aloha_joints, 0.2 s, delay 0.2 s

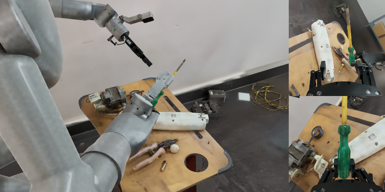R joints 15 39 -56 -100 63 22 -9, 386 -12 132, 48 64 -60, 53 -76 -38, 22. L joints -21 50 38 -83 -70 39 -37, 450 150 218, 31 -84 -44, -50 -54 68, 59. Camera 44 -714 795, 33 72 -62, 91 -42 0
[-0.374, 0.874, 0.655, -1.442, -1.225, 0.688, -0.651, 0.85, 0.253, 0.687, -0.986, -1.749, 1.094, 0.388, -0.155, 0.32]

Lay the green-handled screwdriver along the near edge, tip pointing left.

[-0.441, 0.948, 0.667, -1.313, -1.173, 0.690, -0.838, 0.86, 0.294, 0.807, -1.017, -1.792, 0.982, 0.488, -0.012, 0.00]
